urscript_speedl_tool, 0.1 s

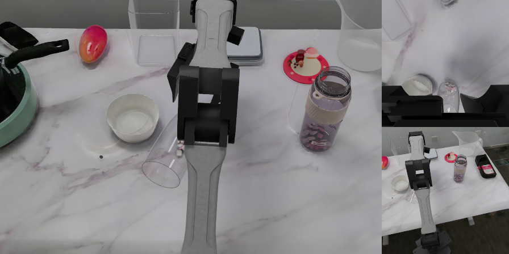R 2 855 733, -16 99 1, 92 15 -37, 74. Camera 941, 0 79 62, 100 0 0

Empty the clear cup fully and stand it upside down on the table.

speedl(in_tool([-0.038, -0.025, 0.025, 0.09, -0.21, 0.04]), a=5)
rq_move(0)
